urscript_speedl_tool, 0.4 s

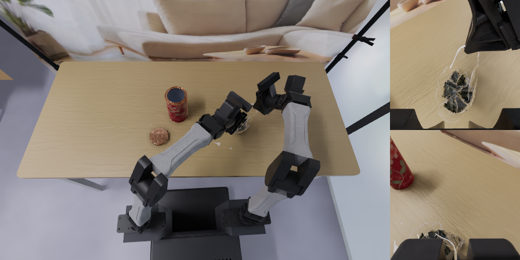R 273 732 456, -49 66 57, 77 2 64, 4. L 158 743 378, 52 66 55, 72 0 -69, 36. Camera 905, 1 91 42, 100 -1 0

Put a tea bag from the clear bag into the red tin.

speedl(in_tool([-0.001, 0.000, -0.001, 0.00, 0.00, 0.00]), a=5) # right
rq_move(251) # right
speedl(in_tool([-0.018, 0.000, 0.016, 0.00, -0.06, -0.01]), a=5) # left
rq_move(131) # left
